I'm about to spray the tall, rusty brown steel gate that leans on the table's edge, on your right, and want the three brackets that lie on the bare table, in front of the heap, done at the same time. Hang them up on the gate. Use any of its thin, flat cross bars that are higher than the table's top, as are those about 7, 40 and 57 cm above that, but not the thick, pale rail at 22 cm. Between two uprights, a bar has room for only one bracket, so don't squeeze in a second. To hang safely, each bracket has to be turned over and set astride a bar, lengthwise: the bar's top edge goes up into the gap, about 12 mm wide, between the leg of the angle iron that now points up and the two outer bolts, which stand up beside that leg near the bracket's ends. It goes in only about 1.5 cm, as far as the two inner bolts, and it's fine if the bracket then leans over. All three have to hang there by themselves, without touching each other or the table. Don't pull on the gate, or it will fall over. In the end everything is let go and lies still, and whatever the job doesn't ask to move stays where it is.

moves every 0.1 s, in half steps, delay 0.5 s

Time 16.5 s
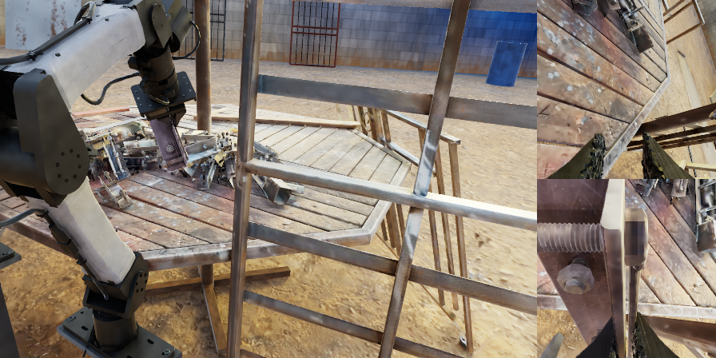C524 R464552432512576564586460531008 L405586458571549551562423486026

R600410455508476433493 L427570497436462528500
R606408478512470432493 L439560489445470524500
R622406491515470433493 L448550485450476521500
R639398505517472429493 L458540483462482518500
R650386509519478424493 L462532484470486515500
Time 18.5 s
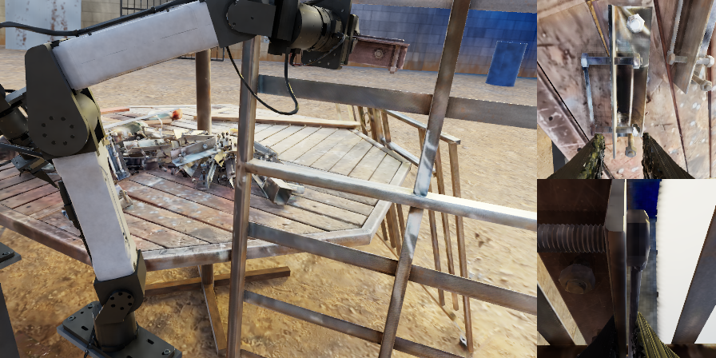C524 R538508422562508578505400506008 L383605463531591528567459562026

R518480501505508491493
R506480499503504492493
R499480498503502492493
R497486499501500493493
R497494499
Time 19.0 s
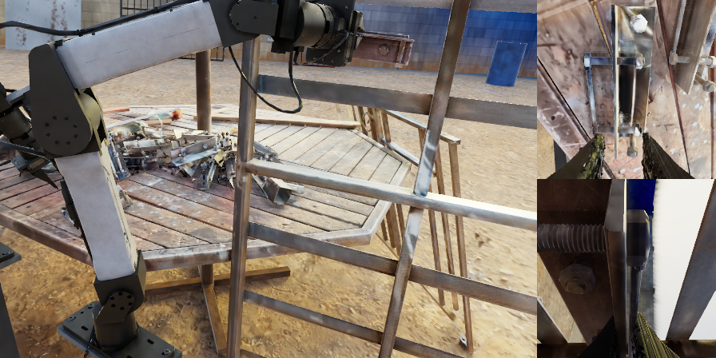C524 R541508422565506576504400504008 L383605463531591528567459562026

hold
R496504500
R496504500
R497504499
R496504500
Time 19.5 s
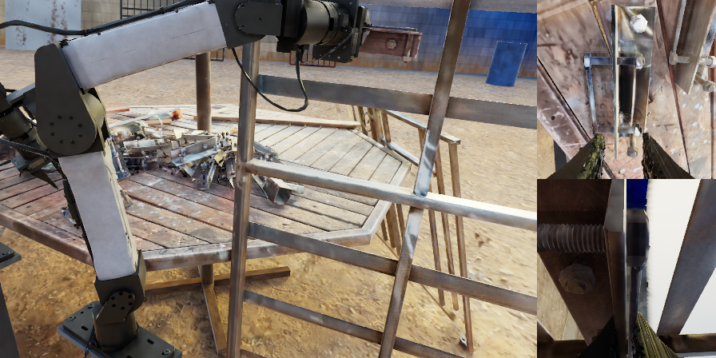C524 R542505422566502575500400502008 L383605463531591528567459562026

R497504499
R497504499
R497504499
R497504499
R497504499
R497504499
R497504499
R497504499
R499514509 L505514502
R500526520 L508526503
R502538534497500497493 L512544503
R505540541497500493493 L519554505
R507532532500502489493 L524550509
R509522520502504488493 L524540516504500494500
R507502506503506486493 L523526518506500493500
R503486503504504485493 L520518515506500493500
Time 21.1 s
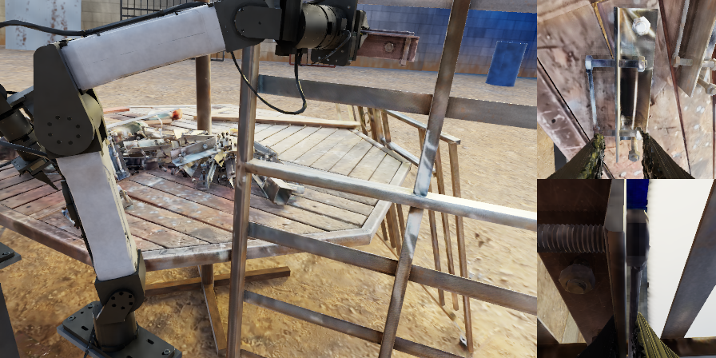C524 R541509424565504576502400503008 L383608463530592527567460563026

R498474501504502485493 L516510513504500494500
R496472502504502485493 L512506508
R494474502503500488493 L509504505
R494478502504500489493 L505506502
R496482502503500492493 L503506503
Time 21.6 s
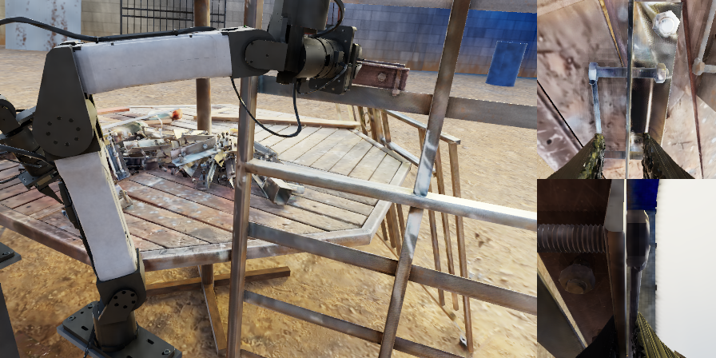C524 R543520429566507575504400506008 L385616464530592527567460562026

R496482502503500492493 L503506501
R496484502501500493493 L503506501
R498488501 L502504499
R498494501
hold
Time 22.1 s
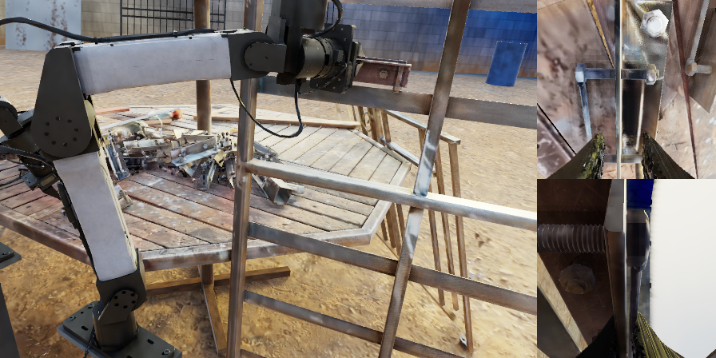C524 R543518429566504575501400505008 L386616465531591528566458562026

hold
hold
hold
R503510497503500501493 L503510501
R505518496507500501493 L506520504
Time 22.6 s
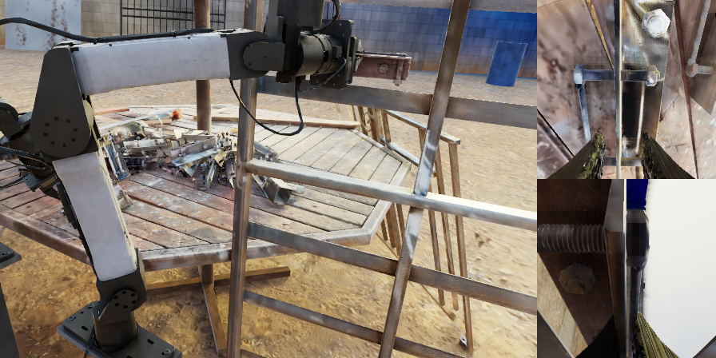C524 R543516430566502575498400504008 L386617465531591529566458562026

R505524496505500502493 L509528507
R505522496505500502493 L513526510
R505508496 L513514510
R502504495 L514508512
R499504494 L511506510
R499510494 L510510509
R502514495 L508512508502500499493
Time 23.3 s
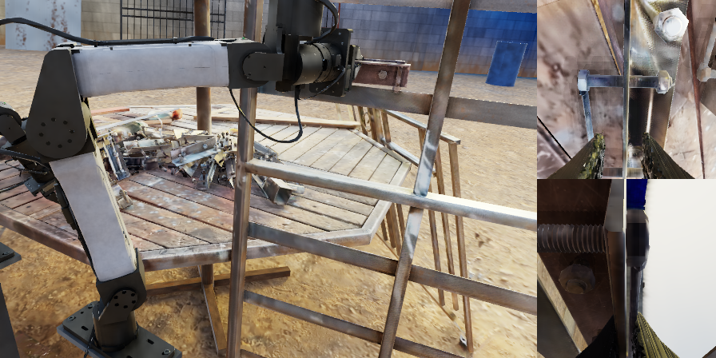C524 R543521430566502575498400504008 L387622465529592527567460563026

R505514496 L507514506502500499493
R505514496 L508512508
R502510495 L505508507
R502508495504500505493 L505502507
R505508496503500507493 L502498506
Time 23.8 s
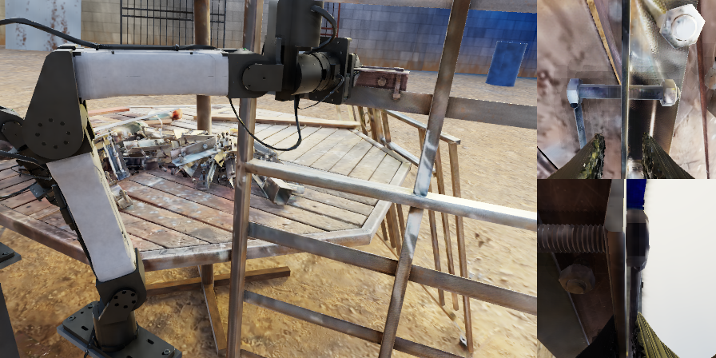C524 R543523429567501575497400504008 L388625466530592527567460562021

R505510496503500507493
R505510496503500507493
R505510496503500507493
R503508497502500506493
R504508498
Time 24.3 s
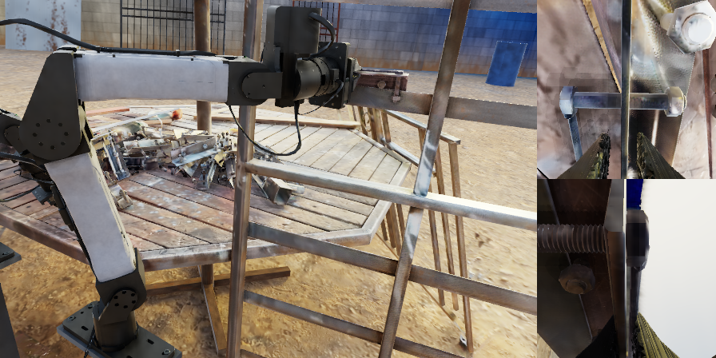C524 R543524429567499575495400503008 L389626467530591528567459562019

R504508498
R502508499
R502508499
R502508499
R502508499
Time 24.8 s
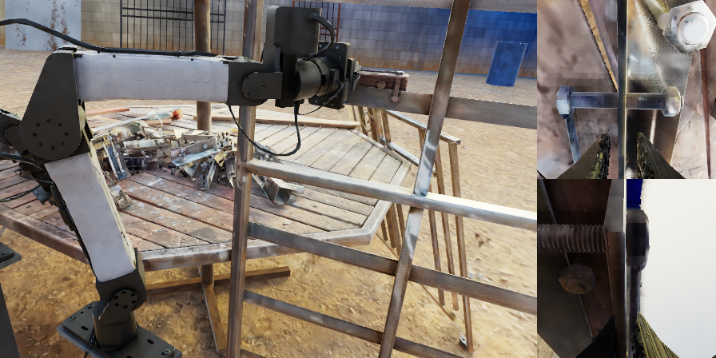C524 R543524429567498575496400501008 L389626467531591528567459562019

R502508499
R502508499
R502508499
R502508499
R502508499
R502508499
R502508499
R502508499
R502508499
R502508499
R502508499
R503506501
R503508501
R503506501499500503523 L500500500500500500480
R503506501499500503523 L500500500500500500480
R503506501499500503517 L500500500500500500495
R503508503
R503510503
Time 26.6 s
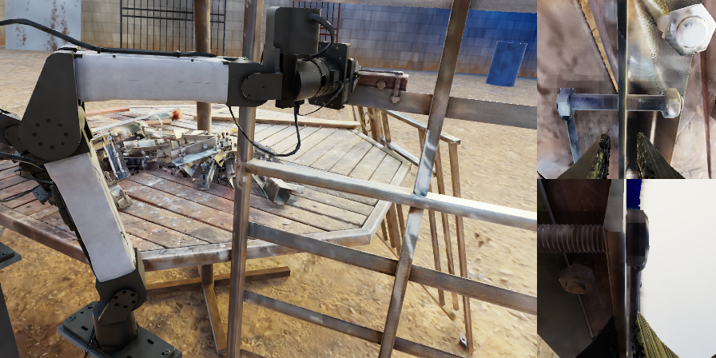C524 R543523429566498575496400501010 L389626467530591528567459562012

R502510504
R492506475 L502470499
R481502447 L500440500
R439512430493498518500 L510386498506504498498
R397524433488494533500 L527336502518510490498
